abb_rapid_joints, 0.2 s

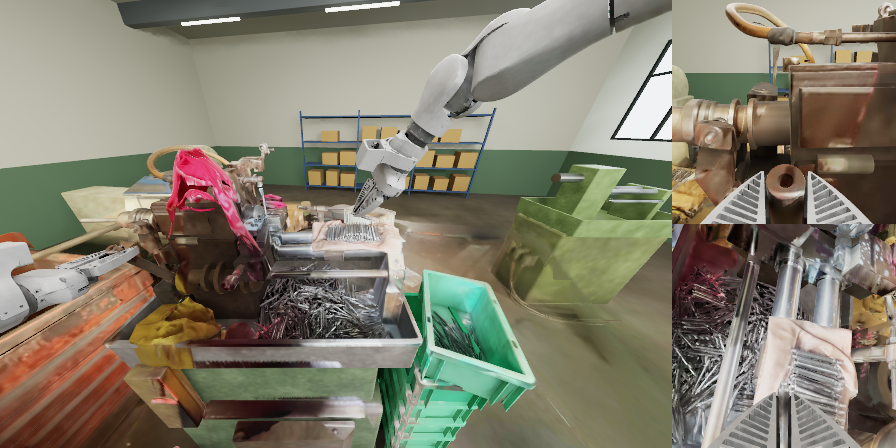R joints 112 -28 -153 -108 77 -7 38, 570 -37 143, 36 41 -84, 87 16 46, 8. L joints 103 32 -69 -125 -61 25 -22, 460 577 77, 99 0 -15, 0 -100 -1, 29. Base. Camera 57 24 359, 89 1 -45, 1 -100 0
T_ROB_R: MoveAbsJ [111.8,-27.5,-153.0,-107.8,76.7,-6.5,38.3], vmax, fine, tool0;
T_ROB_R: g_MoveTo 7.8;
T_ROB_L: MoveAbsJ [103.3,31.7,-68.7,-125.4,-60.6,25.1,-22.2], vmax, fine, tool0;
T_ROB_L: g_MoveTo 29.4;
Set_base [0.0,0.0,0.0];

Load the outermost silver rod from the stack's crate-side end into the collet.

T_ROB_R: MoveAbsJ [114.4,-29.0,-152.8,-112.3,84.1,-11.7,32.3], vmax, fine, tool0;
T_ROB_R: g_MoveTo 0.0;
T_ROB_L: MoveAbsJ [103.4,31.6,-68.8,-125.4,-60.7,25.3,-22.3], vmax, fine, tool0;
T_ROB_L: g_MoveTo 0.0;
